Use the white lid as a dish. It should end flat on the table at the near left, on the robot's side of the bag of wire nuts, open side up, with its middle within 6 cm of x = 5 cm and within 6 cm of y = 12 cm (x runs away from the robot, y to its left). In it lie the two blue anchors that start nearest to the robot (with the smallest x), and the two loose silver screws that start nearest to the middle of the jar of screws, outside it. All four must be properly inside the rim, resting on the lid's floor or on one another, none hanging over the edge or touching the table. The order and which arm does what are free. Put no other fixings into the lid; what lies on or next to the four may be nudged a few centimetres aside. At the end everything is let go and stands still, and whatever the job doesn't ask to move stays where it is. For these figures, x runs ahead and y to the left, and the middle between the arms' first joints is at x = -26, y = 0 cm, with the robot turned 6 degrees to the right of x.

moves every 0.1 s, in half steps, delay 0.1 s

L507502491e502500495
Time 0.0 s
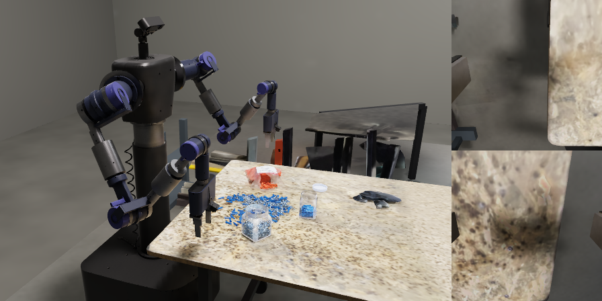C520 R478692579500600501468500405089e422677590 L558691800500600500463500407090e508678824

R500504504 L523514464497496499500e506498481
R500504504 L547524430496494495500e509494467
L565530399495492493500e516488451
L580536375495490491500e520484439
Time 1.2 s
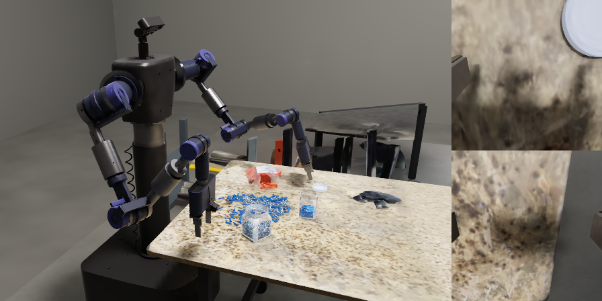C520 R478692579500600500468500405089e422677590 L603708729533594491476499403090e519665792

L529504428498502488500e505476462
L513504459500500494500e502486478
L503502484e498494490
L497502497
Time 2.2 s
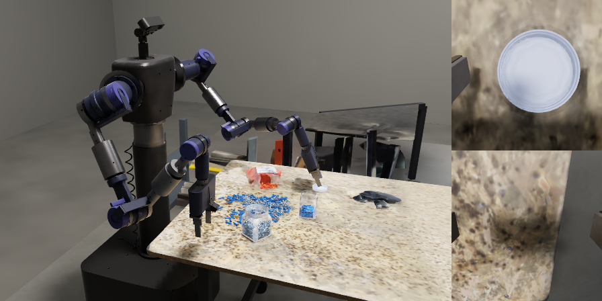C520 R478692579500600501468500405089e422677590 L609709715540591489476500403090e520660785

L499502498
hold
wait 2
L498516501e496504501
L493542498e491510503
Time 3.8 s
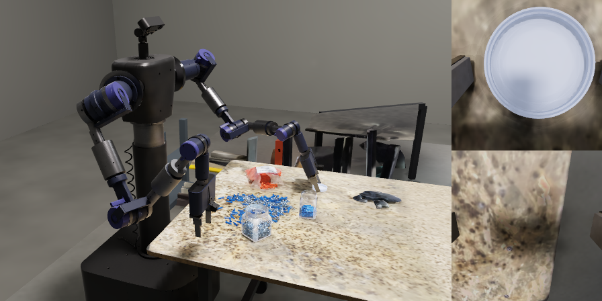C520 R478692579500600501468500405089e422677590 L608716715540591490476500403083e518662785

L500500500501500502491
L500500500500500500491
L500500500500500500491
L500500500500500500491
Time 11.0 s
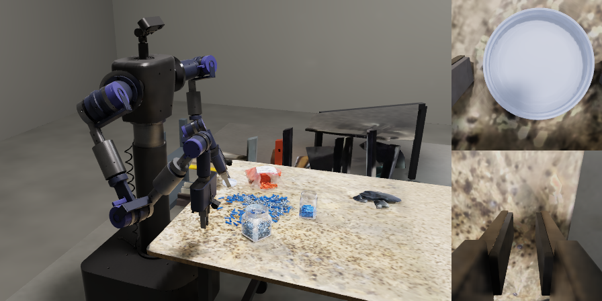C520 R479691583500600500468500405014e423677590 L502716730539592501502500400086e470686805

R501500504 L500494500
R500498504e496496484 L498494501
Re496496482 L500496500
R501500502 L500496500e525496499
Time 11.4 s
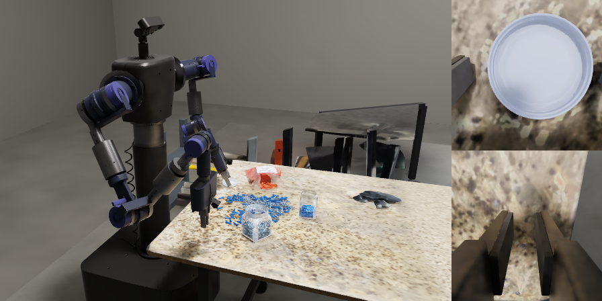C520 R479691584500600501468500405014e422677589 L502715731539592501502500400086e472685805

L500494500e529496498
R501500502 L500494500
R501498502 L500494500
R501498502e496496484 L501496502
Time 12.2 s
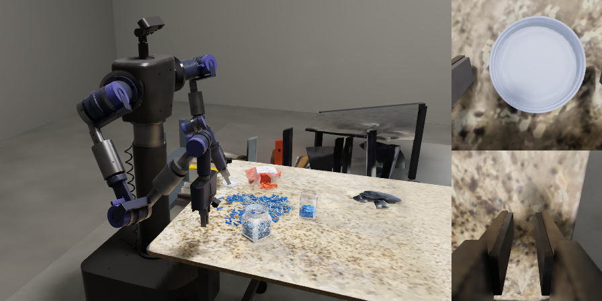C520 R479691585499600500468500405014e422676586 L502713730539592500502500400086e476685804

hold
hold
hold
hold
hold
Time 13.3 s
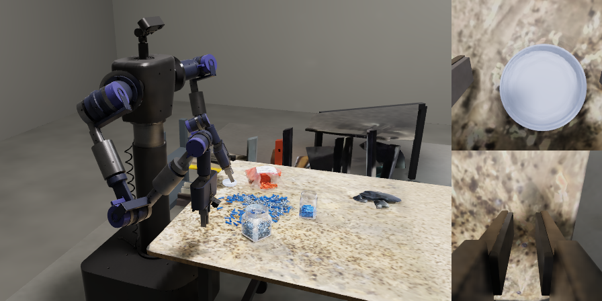C520 R479691585500600500468500405014e422676586 L509709733539592501501500400086e481684804

L637420565e551490500
L635414578e555488499
L620418584e553486500
L597428579e545488501
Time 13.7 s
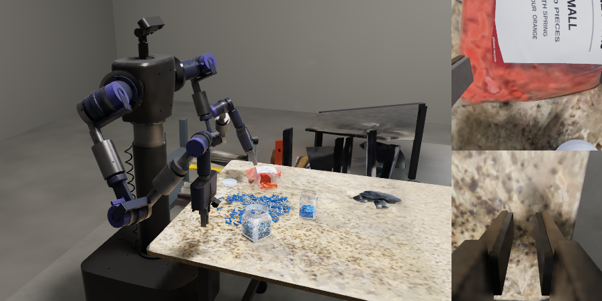C520 R479691585500600500468500405014e422676586 L537692747540592501500501400086e491682804

L573444565497500499500e535490502
L540466541e518494504
L514488516e507498502
L503498501
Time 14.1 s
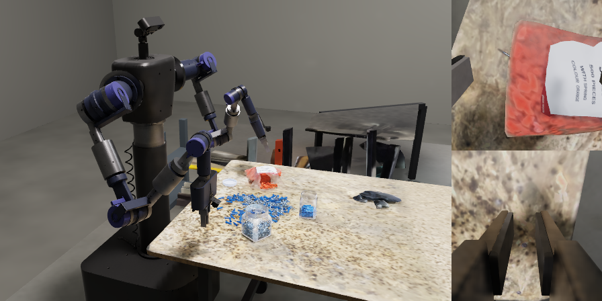C520 R479691585500600500468500405014e422676586 L550682759541591500501500400086e497680804

hold
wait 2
R513508519503496503500e514500514
R544526567510484509500e542502551
R576542625514468514500e575498594
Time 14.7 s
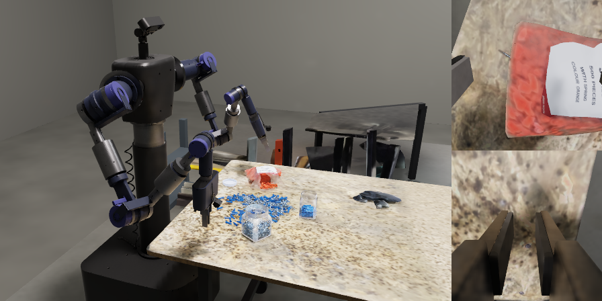C520 R482693589497600503470502404014e425676590 L550682759541591500501500400086e497680804

R589542667513456519500e591488620
R582534683509450520500e589476627
R562520658504454516500e573470612
R536508604501470508500e542478574
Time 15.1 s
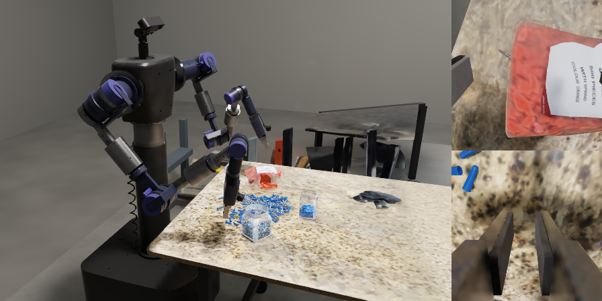C520 R498701622482598507502507400014e441673611 L550682759541591500501500400086e497680804

R513500542501490502500e517490530
R503498509
hold
hold
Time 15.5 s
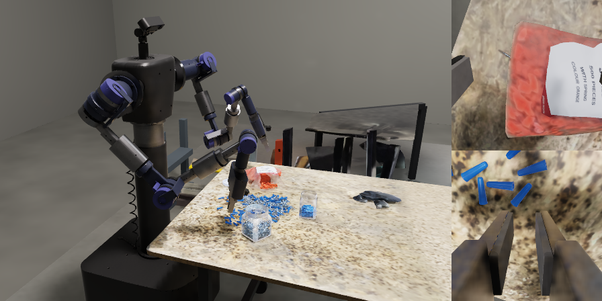C520 R502702631479598506510508401014e446671619 L550682759541591500501500400086e498680804

hold
R504500500498498501500e504496500
R521506505499492503500e517488505
R540512511499488503500e530478512
R554514514497484503500e540468517
R561518516496480506500e550460520
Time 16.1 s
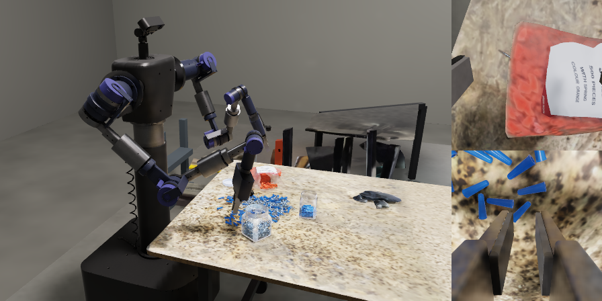C520 R508704632477597503516507402014e450667621 L550682759541591500501500400086e498680804

R563520515494476507500e553452521
R561518514492476507500e553448523
R555516510492476507500e549446524
R548512504492476507500e544448522
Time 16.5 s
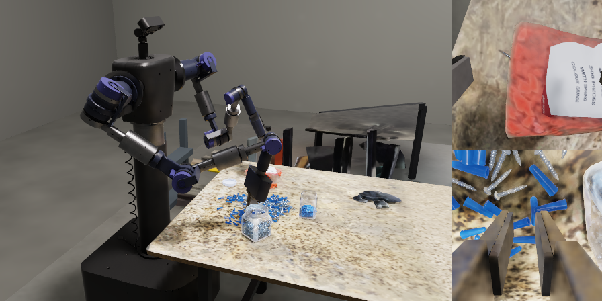C520 R521708635473596494533503406014e461658625 L550682759541591500501500400086e498680804

R536510500492482507500e537454518
R525506499493486505500e526466514
R515502499496490501500e514480508
R506500498e506492504
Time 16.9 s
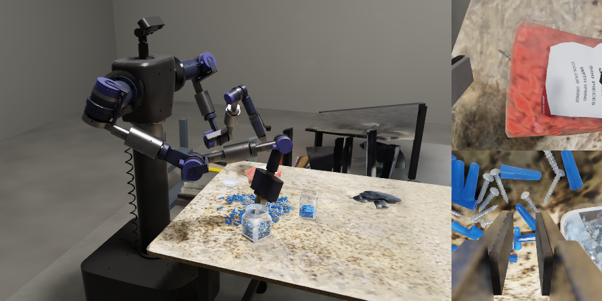C520 R528710635470594485545500411014e468649629 L550682759541591500501500400086e498680804

hold
hold
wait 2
R501506502498504501500e504496499
R501518504498514501500e506492493
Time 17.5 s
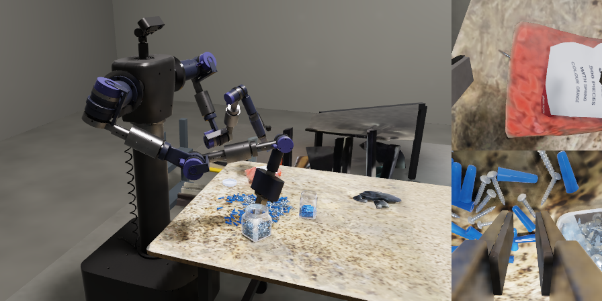C520 R528710635470594484546499411014e468649629 L550682759541591500501500400086e498680804

R501520502501516502500e505492492
R500510500503506501500e503496497
hold
hold
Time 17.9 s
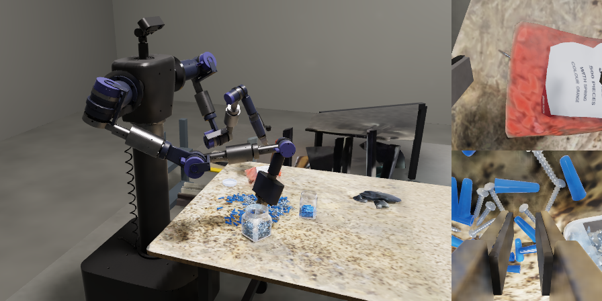C520 R528713635468594486539500408014e469647628 L550682759541591500501500400086e498680804

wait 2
R500506500e502498499
R497516499499500503500e504496494
R497516499e506494493
R497508499e503498497
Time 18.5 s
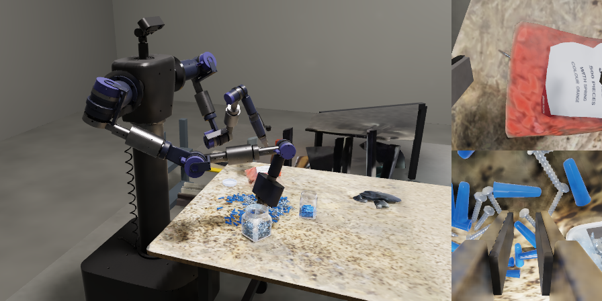C520 R528715635467593486540500408014e469647628 L550682759541591500501500400086e498680804

hold
hold
hold
hold
R500500500498500501485
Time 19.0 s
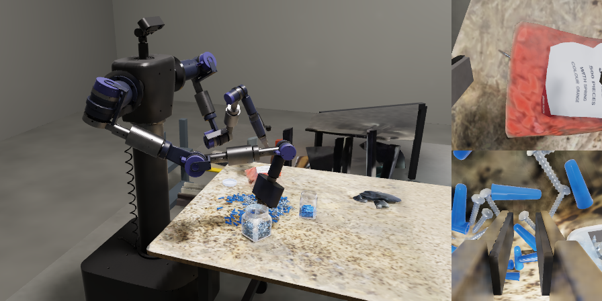C520 R528716635467593486540500408014e469647627 L550682759541591500501500400086e498680804

R500500500500500500485
R500500500500500500493
R499502498500500500493
R500500500500500500493
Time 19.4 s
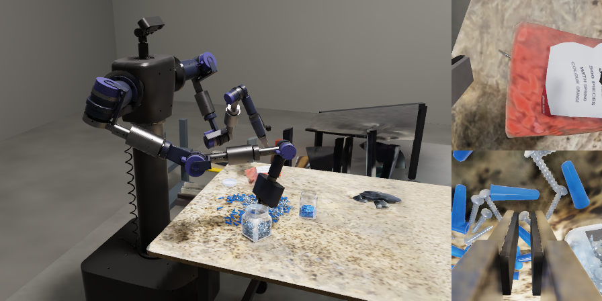C520 R528715635467593486539500408008e470647627 L550682759541591500501500400086e498680804

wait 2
R500488500
R501476504
R501474504
R500474504
R500472504
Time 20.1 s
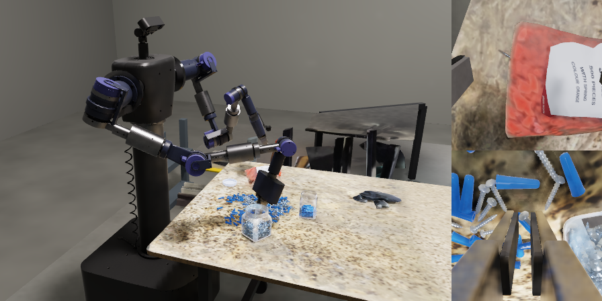C520 R528711635467593486539500408008e470646627 L550682759541591500501500400086e498680804

R500472504
R501472504
R501476504
R501488502
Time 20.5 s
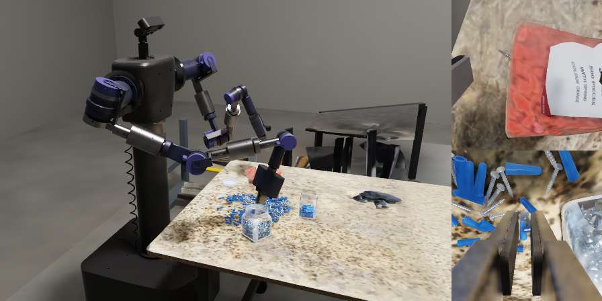C520 R528706636467593486539500408008e471645627 L550682759541591500501500400086e498680804

hold
hold
hold
R504500518499498496493e498502507
R513502570499496485493e493508526
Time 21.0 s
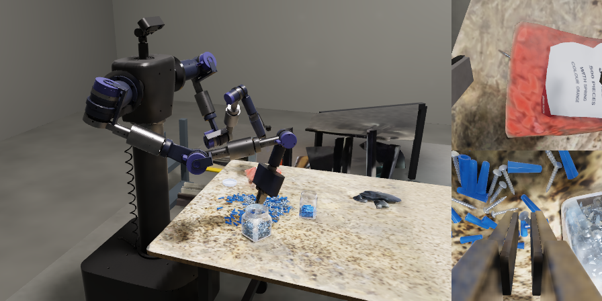C520 R528704637468593485539499408008e471645628 L550682759541591500501500400086e498680804

R516502637501492474493e485516546
R505500699507486468493e479520563
R478498747513480465493e472520574
R438496770519476470493e466520576
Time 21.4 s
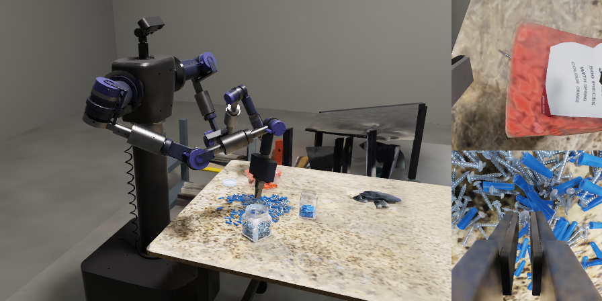C520 R530704670488598487544493411007e467648638 L550682759541591500501500400086e498680804

R399492770523476476493e466516574
R374490736522476485493e468514563
R378492677519480493493e473510548
R417494605513488495493e483506528
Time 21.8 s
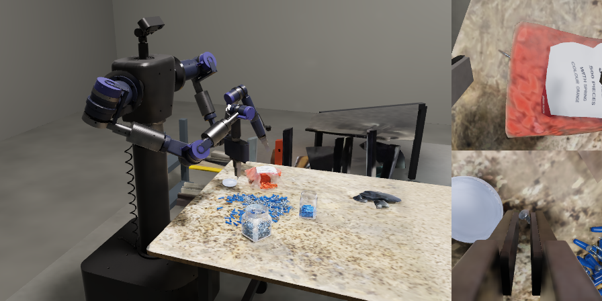C520 R509702724505600503558499418007e461652652 L550682759541591500501500400086e498680804

R467498538504494499493e493502509
R494500507
hold
hold
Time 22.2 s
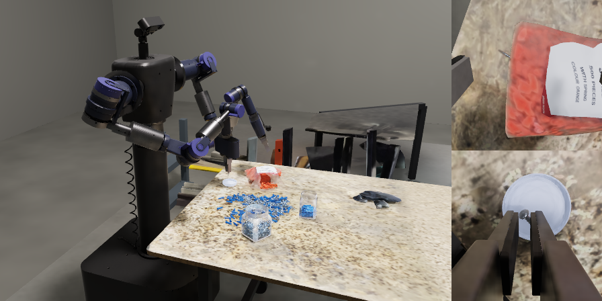C520 R501702733505600506561502421007e459653655 L550682759541591500501500400086e498680804

hold
R502522499e494508496
R504562499e483522494
R503568497e481524494
R499534498e490512497
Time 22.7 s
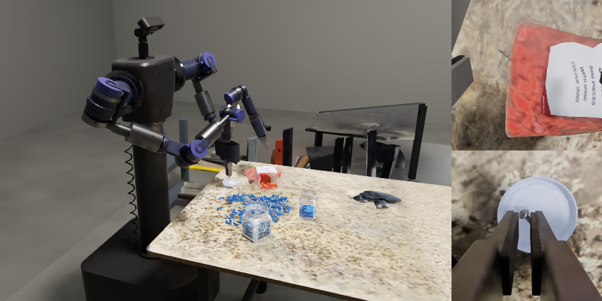C520 R502710733506600506561501421007e457654655 L550682759541591500501500400086e498680804

R498508501
hold
hold
hold
R500500500499500498514
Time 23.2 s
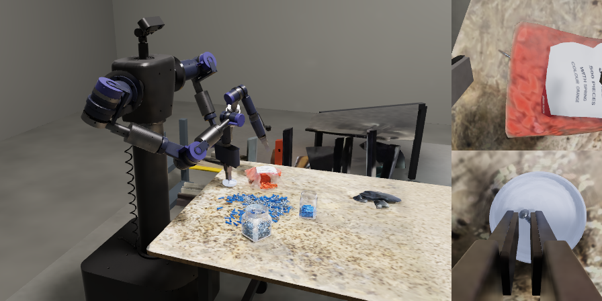C520 R502713732505600506561501421007e456656654 L550682759541591500501500400086e498680804

hold
R500500500500500500494
R500500500500500500488
hold
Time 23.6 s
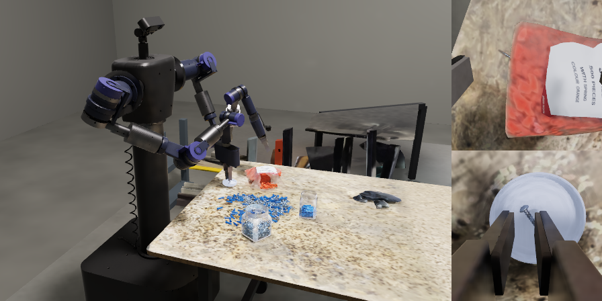C520 R502713732506600506561501421012e456656654 L550682759541591500501500400086e498680804

hold
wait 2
R500488500
R500476500
R502472499
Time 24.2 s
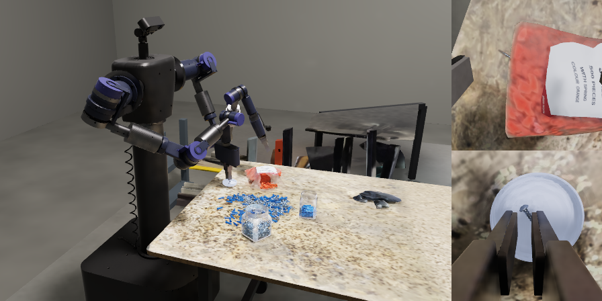C520 R502711732506600506561501421009e457655654 L550682759541591500501500400086e498680804

R502472499
R500472500
R500472500
R501484502
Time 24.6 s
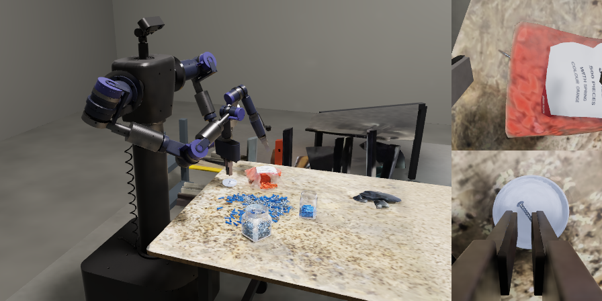C520 R502706732507600505561500421009e458653655 L550682759541591500501500400086e498680804

R501484502
R500476500
R500472500
R500472500
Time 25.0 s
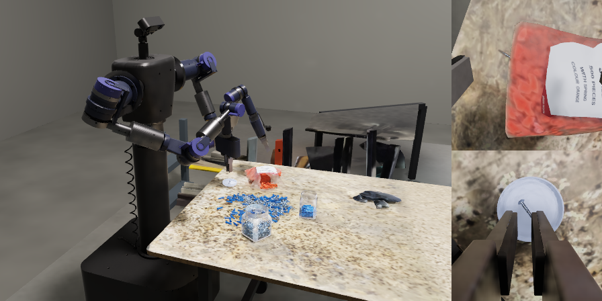C520 R503701732507600505561500421009e460652655 L550682759541591500501500400086e498680804

R500472500
R500472500
R500484500
R500496500
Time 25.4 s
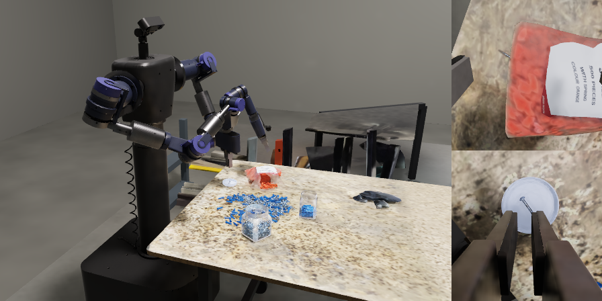C520 R503695732507600505561500421009e461649656 L550682759541591500501500400086e498680804

hold
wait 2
R518504479498502501500e504500492
R561512422491508503500e514498474
R604522349484516508500e524494451
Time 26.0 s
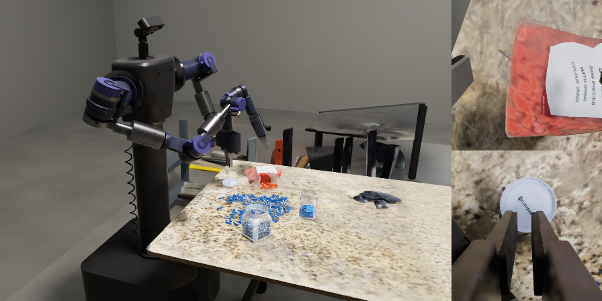C520 R505695728506600504560500420009e462649654 L550682759541591500501500400086e498680804

R622526282480522516500e533492428
R611526240479524525500e535486415
R581524221481524528500e534484407
R544518230486522531500e529482404
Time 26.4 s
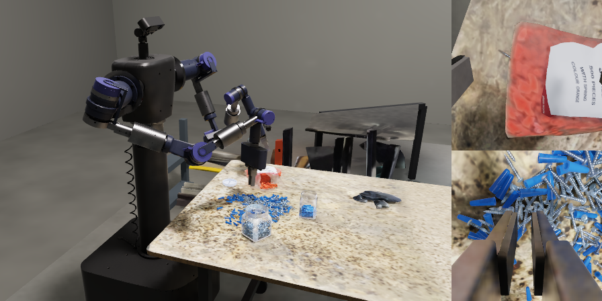C520 R528701681491599490549495413009e468647640 L550682759541591500501500400086e498680804

R513510269492518531500e522482415
R495504325497514527500e516484432
R490502397499510515500e508490459
R494500462501504504500e500500483
